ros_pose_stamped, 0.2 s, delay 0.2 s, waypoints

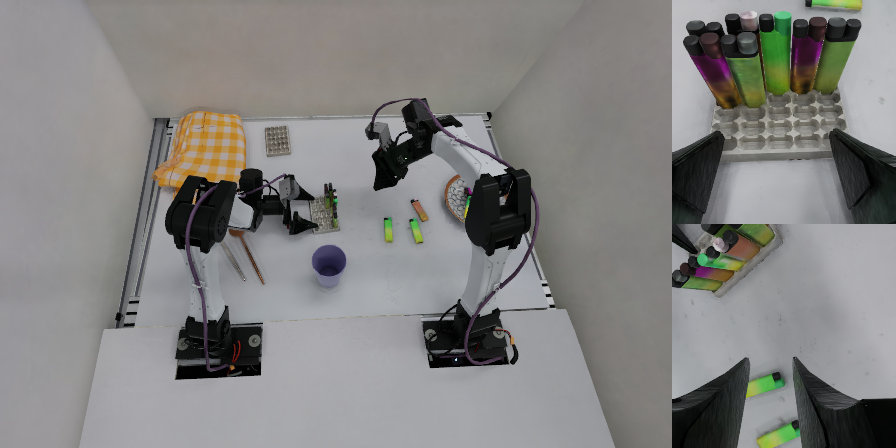R 394 -110 120, 8 68 -73, 84 -43 -32, 33. L 362 74 27, 10 -98 -17, -99 -10 0, 90. Camera -153 38 917, 47 -3 -88, -4 -100 2
right_pose: {position: {x: 0.3940, y: -0.1104, z: 0.1202}, orientation: {x: -0.821, y: -0.435, z: -0.209, w: 0.305}}
right_gripper: {position: 0.0332}
left_pose: {position: {x: 0.3616, y: 0.0743, z: 0.0270}, orientation: {x: 0.567, y: -0.513, z: 0.480, w: 0.432}}
left_gripper: {position: 0.0901}

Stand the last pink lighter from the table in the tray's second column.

right_pose: {position: {x: 0.4031, y: -0.1531, z: 0.1243}, orientation: {x: -0.908, y: -0.334, z: -0.127, w: 0.218}}
right_gripper: {position: 0.0356}
left_pose: {position: {x: 0.3600, y: 0.0761, z: 0.0174}, orientation: {x: 0.584, y: -0.508, z: 0.468, w: 0.427}}
left_gripper: {position: 0.0896}
